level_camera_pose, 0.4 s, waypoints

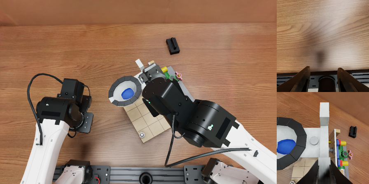R 48 552 229, -24 68 70, 84 -21 50, 14. L -204 714 144, -3 100 3, 99 3 -13, 39. Camera 888, 0 93 36, 100 0 0
R512638307476568570584479550014 L449678286497600503599503487039

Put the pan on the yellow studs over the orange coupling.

R505656304464571561587501550000 L443674289498600502597502477040
